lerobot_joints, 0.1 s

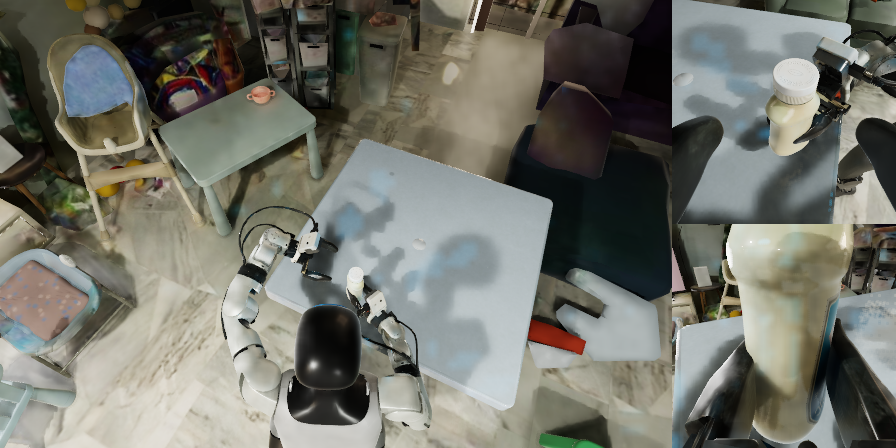R joints -11 -20 9 -11 19 3 23, 312 -53 91, 78 63 -2, 63 -78 -2, 36. L joints -87 45 -50 38 -48 12 -81, 329 11 207, -16 -89 -43, -99 16 2, 77. Camera -125 -22 1077, 56 3 -83, 4 -100 -1
{"right_j1.pos": -11.1, "right_j2.pos": -20.0, "right_j3.pos": 9.4, "right_j4.pos": -11.0, "right_j5.pos": 18.7, "right_j6.pos": 3.4, "right_j7.pos": 22.7, "right_grip.pos": 46, "left_j1.pos": -87.2, "left_j2.pos": 44.8, "left_j3.pos": -49.9, "left_j4.pos": 37.6, "left_j5.pos": -47.9, "left_j6.pos": 12.2, "left_j7.pos": -81.1, "left_grip.pos": 99}

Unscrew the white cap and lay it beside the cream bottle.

{"right_j1.pos": -15.0, "right_j2.pos": -20.1, "right_j3.pos": 9.9, "right_j4.pos": -7.8, "right_j5.pos": 19.3, "right_j6.pos": 3.3, "right_j7.pos": 25.2, "right_grip.pos": 0, "left_j1.pos": -87.2, "left_j2.pos": 44.8, "left_j3.pos": -49.9, "left_j4.pos": 37.6, "left_j5.pos": -47.9, "left_j6.pos": 12.2, "left_j7.pos": -81.1, "left_grip.pos": 99}
